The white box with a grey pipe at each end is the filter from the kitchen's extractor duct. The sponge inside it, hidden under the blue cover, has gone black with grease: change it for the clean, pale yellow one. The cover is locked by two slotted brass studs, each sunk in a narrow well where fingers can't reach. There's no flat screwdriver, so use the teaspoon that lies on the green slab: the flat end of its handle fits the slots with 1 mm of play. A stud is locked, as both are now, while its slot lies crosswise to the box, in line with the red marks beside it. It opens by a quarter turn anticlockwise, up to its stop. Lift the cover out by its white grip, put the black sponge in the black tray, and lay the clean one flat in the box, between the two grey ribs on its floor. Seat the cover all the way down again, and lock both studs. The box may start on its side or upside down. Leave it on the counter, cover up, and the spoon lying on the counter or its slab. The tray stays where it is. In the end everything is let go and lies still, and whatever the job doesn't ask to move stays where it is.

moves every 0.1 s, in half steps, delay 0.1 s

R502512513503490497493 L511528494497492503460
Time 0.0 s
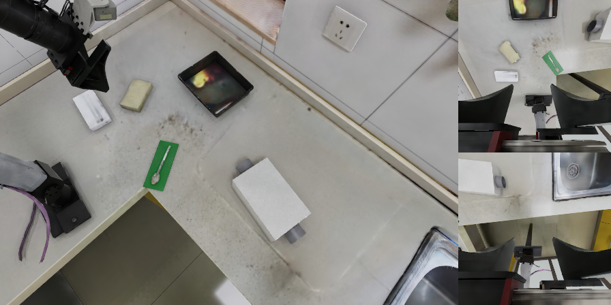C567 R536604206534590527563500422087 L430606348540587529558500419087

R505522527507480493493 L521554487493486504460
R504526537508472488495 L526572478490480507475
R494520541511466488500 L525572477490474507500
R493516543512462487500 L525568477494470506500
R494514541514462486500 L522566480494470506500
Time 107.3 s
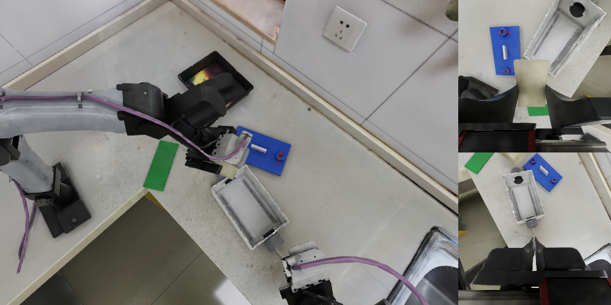C567 R533634250484567573595489531002 L497645310557580483456513411059

L546504428503542497490
L551502427503544497490
L545500435501538496490
L544506428501540496490
L548506424501544496490
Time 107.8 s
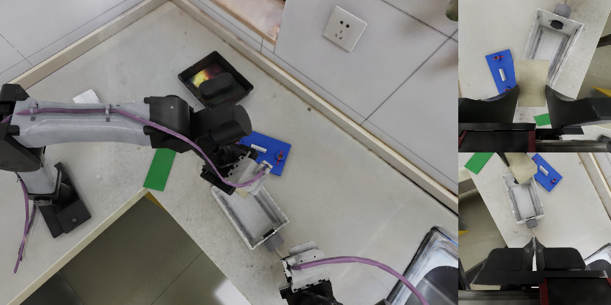C567 R533634250484567573595489531002 L507646300552581473437515423059

L542504432501538496490
L543508425501542496490
L548506424503546497490
L544504431501540496490
L526528447499528499490
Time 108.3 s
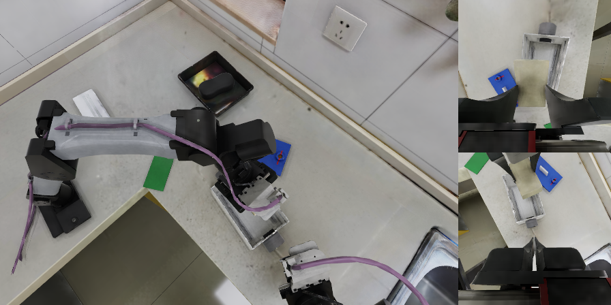C567 R533634250484567573595489531002 L517647290545581464422517440059

L506546464497516506490
L499566475496510513490
L498580476496508516490
L497562477496508513490
L494552478496508510490
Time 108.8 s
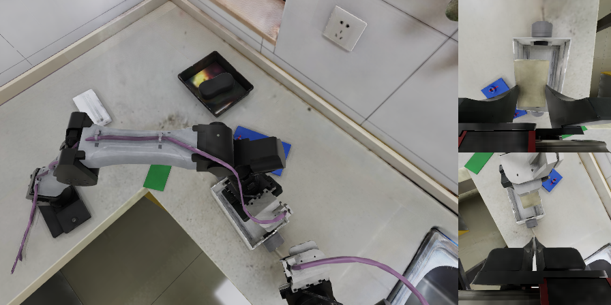C567 R533634250484567573595489531002 L517660289537585462418510443059

L495542476497508509490
L494538478497506509490
L494542478496506510490
L492538476497506509490
L494530478496506507490
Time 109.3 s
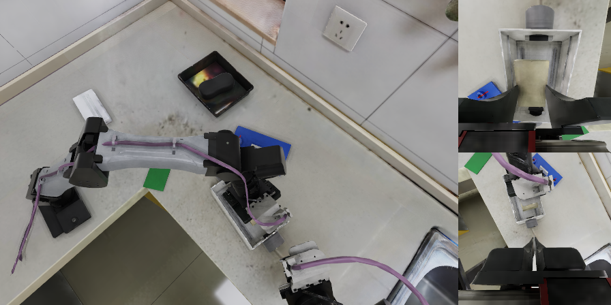C567 R533634250484567573595489531002 L517667288532586461417506444059

L494526478496506504490
L497520477496506504490
L494522478496506504490
L494526478497506506490
L491526478496506507490
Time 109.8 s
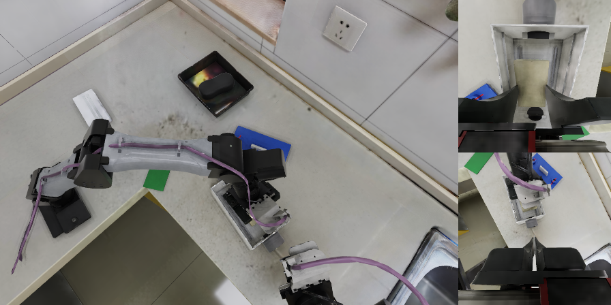C567 R533634250484567573595489531002 L516669288531587461417504444059

L491526478496506507490
L494520478496506504490
L497512477496506502490
L497510477496506502490
L497510477496506502490
L497510477496506502490
L497510477496506502490
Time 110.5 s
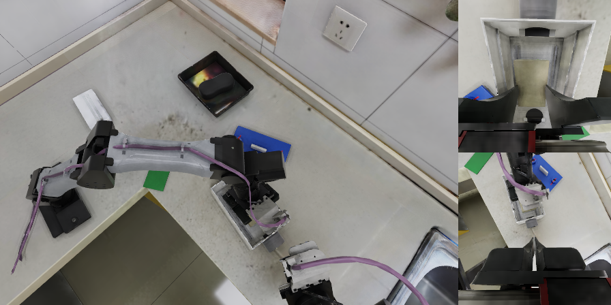C567 R533634250484567573595489531002 L516672288529587461417503444059

L495510479497506503490
L495510482
L497506489
hold
L500496503
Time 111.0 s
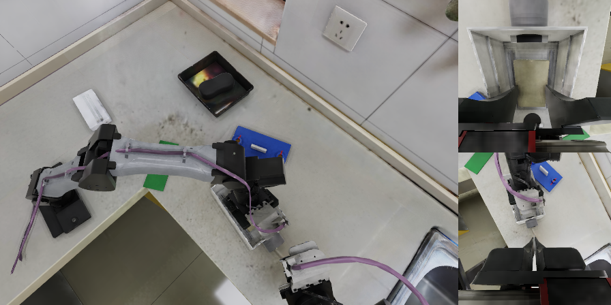C567 R533634250484567573595489531002 L515673285527587459416501446059

L500496503
L500496503
L500496503
L502496504
L503496503
L503496503
L503498503
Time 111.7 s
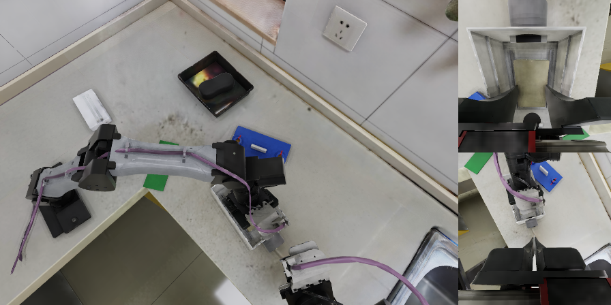C567 R533634250484567573595489531002 L516673285527587459416501447059

hold
hold
hold
hold
L499502501500498500514
L499502501500498500510
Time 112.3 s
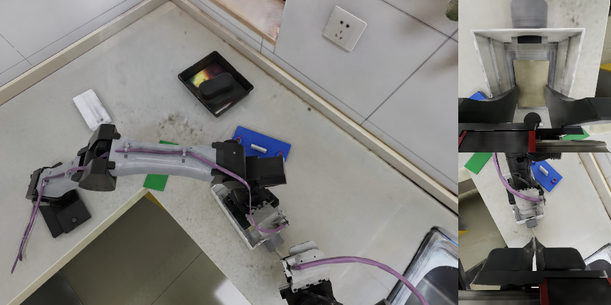C567 R533634250484567573595489531002 L516673285527587459416501447060

L499502501500500500507
L497502500
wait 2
L499496501
L499488501500500497500
L500482500
L501476499500500494500
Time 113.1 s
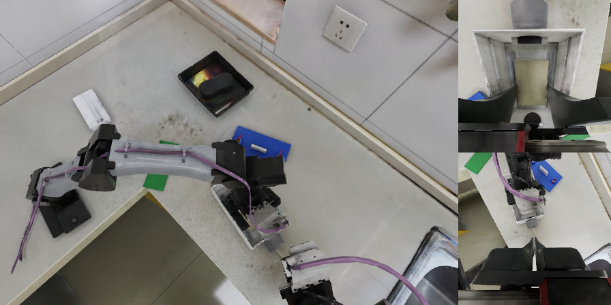C567 R533634250484567573595489531002 L516673285528587459416502447067

L501470499500500494508
L501462499501500493508
L506442500500500489512
L507422501501498484512
L510390501499498477512
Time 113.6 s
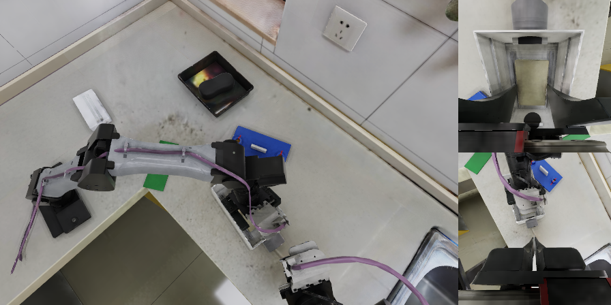C567 R533634250484567573595489531002 L516671285529586459416503447073

L510368501501498473507
L507356513499496469460
L505352524498492468460
L501388548494484475473
L498424578487476482495
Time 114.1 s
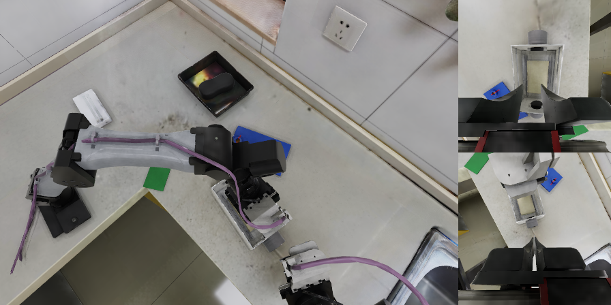C567 R533634250484567573595489531002 L518650287544580459418517445039

L494458582486474492500
L491476582483472495500
L493474577483472492500
L492466567483476492500
L492466572481474491500
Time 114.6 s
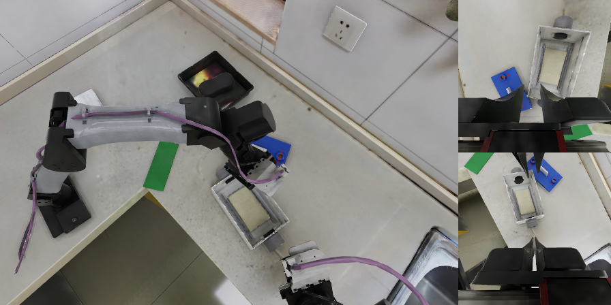C567 R533634250484567573595489531002 L518652305553576462430514430036

L495470575481472488500
L492474567481474491500
L490482568481474493500
L493486565481476491500
L493490562484478490500
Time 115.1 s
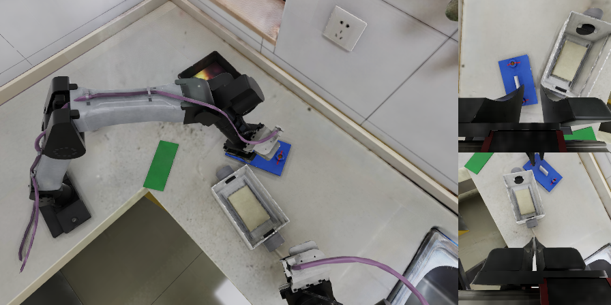C567 R533634250484567573595489531002 L519654321563569465444510418036

L490488543486484495500
L492484534489486495500
L498486528490488493500
L495492528490488496500
L494492530490488496500
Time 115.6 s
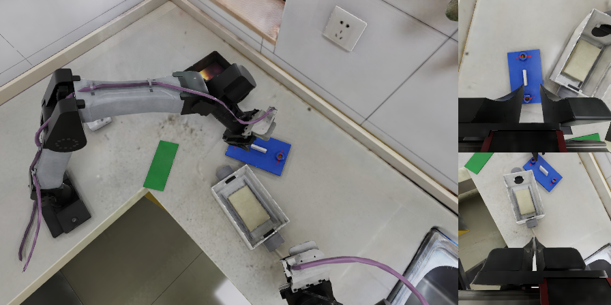C567 R533634250484567573595489531002 L519657329568565467452507413036

L494494527491490497500
L493496521493492499500
L495498520493492499500
L496502518493492499500
L495506520492492500500
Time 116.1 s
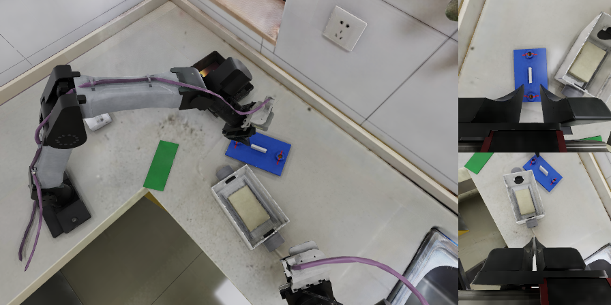C567 R533634250484567573595489531002 L519657333571563469456506410036

L495506517493494502500
L495506511493494502500
L496506507494496500500
L496508504
L493508504
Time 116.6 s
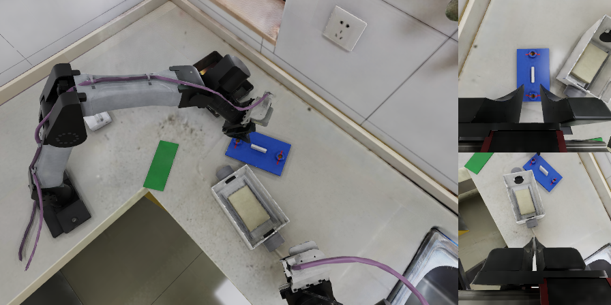C567 R533634250484567573595489531002 L519657334572562470458505409036

L494504506
L496502504
L497502503
hold
hold
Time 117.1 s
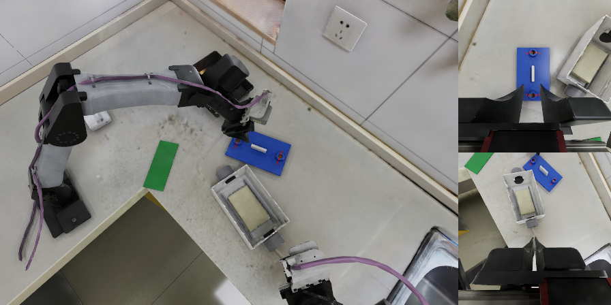C567 R533634250484567573595489531002 L518657335573562470459503409036

hold
L520518488501502501495
L535532481501502501495
L542534479
L545526479
L546508480506502494500
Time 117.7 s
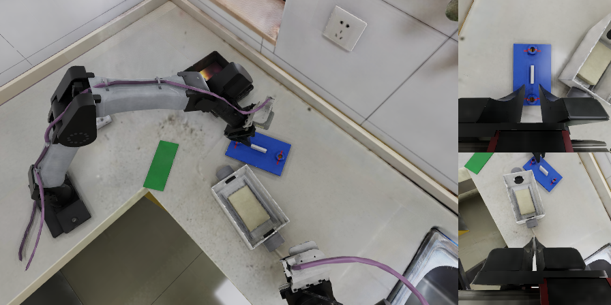C567 R533634250484567573595489531002 L520666334570564468459499409032

L545500485507500493500
L536500488506500494500
L531502491506500494500
L527500492507500496500
L524500492507500496500
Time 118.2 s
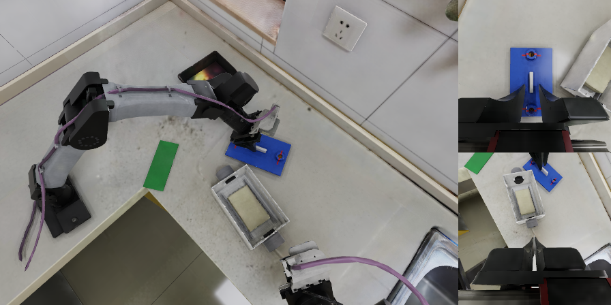C567 R533634250484567573595489531002 L524669333571563468459499409032

L524502492507500496500
L524504490506500497500
L521506490
L520500491506500497500
L521492492507500496500
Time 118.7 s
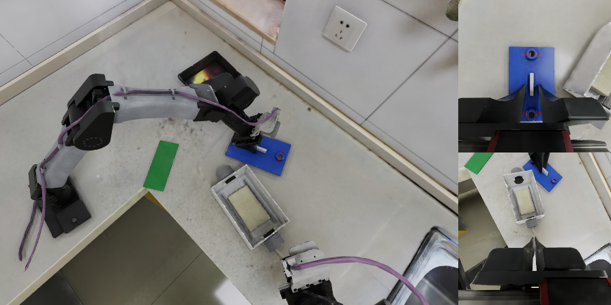C567 R533634250484567573595489531002 L525672332571562468459499409032

L518492492507500496500
L517492491506500497500
L515494490
L515494490
L514494491
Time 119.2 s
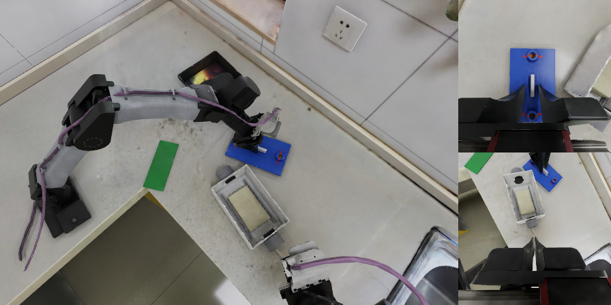C567 R533634250484567573595489531002 L526672332572562468459501409032

L511492497
L507492504
L503494506
L502496504
hold
